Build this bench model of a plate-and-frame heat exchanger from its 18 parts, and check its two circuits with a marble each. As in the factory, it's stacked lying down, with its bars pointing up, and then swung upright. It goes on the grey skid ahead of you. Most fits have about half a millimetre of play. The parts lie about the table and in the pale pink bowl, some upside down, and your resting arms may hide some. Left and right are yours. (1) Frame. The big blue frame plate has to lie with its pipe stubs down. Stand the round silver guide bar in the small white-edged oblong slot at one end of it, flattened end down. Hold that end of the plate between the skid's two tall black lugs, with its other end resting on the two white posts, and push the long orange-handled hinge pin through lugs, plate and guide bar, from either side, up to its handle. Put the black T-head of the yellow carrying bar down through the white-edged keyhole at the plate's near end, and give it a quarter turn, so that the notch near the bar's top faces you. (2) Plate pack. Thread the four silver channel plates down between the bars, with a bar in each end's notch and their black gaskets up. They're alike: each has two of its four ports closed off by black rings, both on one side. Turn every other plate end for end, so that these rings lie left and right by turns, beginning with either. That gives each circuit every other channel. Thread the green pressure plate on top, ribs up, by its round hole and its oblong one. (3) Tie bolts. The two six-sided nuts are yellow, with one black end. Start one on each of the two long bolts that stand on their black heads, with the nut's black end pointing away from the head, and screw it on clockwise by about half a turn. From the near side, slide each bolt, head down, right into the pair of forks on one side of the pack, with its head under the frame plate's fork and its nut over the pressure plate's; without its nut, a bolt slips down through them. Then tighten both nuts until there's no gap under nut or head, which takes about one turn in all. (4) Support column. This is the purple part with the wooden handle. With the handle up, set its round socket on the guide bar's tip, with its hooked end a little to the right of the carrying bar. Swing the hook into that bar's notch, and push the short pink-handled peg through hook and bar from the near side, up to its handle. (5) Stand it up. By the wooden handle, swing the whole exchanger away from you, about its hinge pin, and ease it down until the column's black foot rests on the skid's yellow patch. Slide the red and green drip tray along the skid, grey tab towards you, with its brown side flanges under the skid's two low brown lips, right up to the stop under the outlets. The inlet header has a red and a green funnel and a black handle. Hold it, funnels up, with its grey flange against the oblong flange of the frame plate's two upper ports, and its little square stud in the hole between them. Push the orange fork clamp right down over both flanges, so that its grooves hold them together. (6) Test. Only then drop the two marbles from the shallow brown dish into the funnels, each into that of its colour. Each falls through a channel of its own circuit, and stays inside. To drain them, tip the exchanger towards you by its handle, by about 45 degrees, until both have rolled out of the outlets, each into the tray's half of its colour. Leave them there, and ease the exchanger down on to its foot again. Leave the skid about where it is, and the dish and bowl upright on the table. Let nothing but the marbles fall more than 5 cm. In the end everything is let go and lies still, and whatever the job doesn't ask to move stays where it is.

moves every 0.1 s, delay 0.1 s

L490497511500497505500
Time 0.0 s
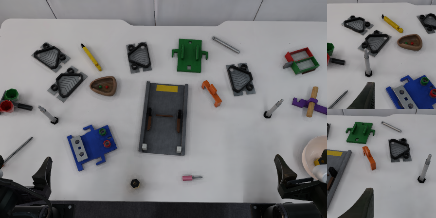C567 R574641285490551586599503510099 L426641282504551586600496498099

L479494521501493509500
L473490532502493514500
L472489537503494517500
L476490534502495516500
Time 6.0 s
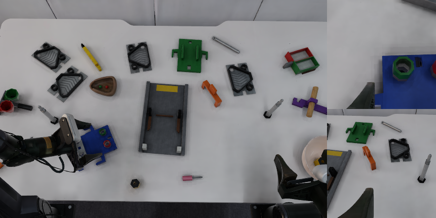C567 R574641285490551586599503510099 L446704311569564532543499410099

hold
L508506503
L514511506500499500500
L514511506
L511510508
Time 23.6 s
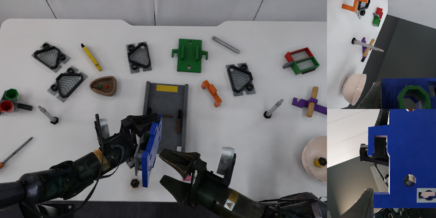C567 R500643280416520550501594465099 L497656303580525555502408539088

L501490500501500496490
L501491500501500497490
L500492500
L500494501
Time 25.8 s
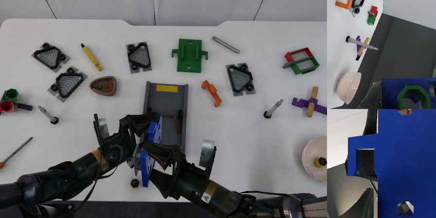C567 R490646285416520551502594466099 L497654303580522556500407538088

R498499501
hold
hold
R500499501499500501460
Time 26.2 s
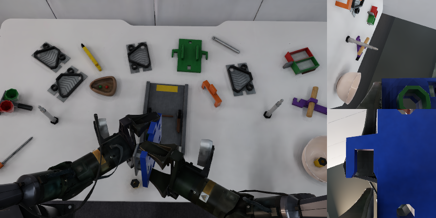C567 R490646285416520551501594465099 L497654303580522556500407538088

R500499500499500501460
R500501499500500500460
R500501500500500500460
R501500500500500500460
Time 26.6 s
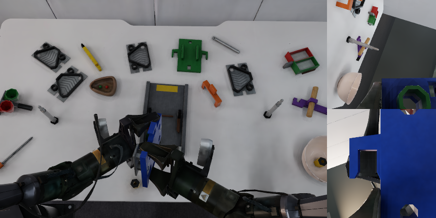C567 R490646285416519551501594465088 L497654303580523556500407538088

R501500500
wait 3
L500500500500500500514
L500500500500500500512
L500499500500500500511
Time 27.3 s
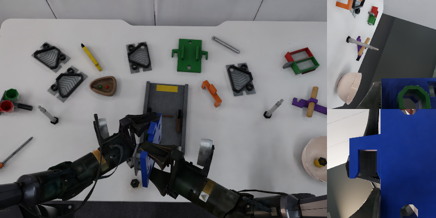C567 R490646285416520550501594465088 L497653304580522556499407538098

L499502500
L499503500
L499503500
L499502500
L499502500
L499502500
L499502500
L499502500
L499502500
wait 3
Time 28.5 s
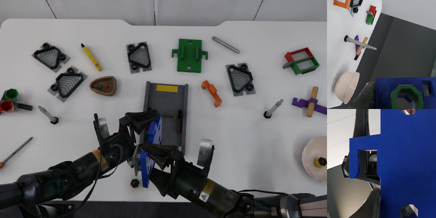C567 R490647285416520550501594465088 L497653303580522556499408538099

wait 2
R509499504503495497490 L491498494
R518499509507489493490 L482494488
R523512510505487486490 L474494483
R523524507501488481490 L470496482500500500500
R514531502497490479490 L465498491502496502500
